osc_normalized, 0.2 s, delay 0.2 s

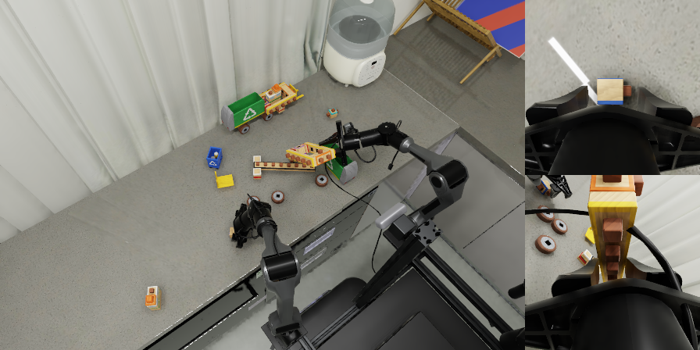R 367 -139 227, 55 79 -26, 60 -16 79, 31. L 362 252 31, 23 30 -93, 77 -64 -2, 62. Camera -135 486 1302, 43 -30 -85, -58 -81 0

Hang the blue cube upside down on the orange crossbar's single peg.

[0.000, 0.000, 0.000, 0.000, 0.000, 0.000, 1.00, 0.002, 0.004, -0.026, 0.000, 0.000, 0.000, -0.47]
